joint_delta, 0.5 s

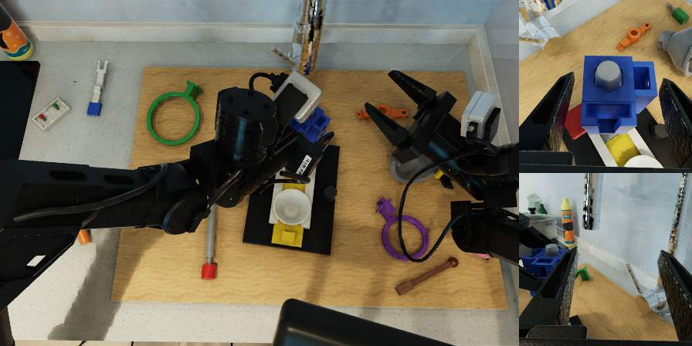R joints 21 131 -92 -78 50 8, 528 -22 221, 35 90 27, 93 -36 -2, 60. L joints -38 102 -70 -27 14 10, 477 69 185, 79 -39 -47, -45 -89 0, 62. Camera 194 62 706, 34 10 -93, 27 -96 0

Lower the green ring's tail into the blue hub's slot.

R498436568585513586495 L486436569493515496501
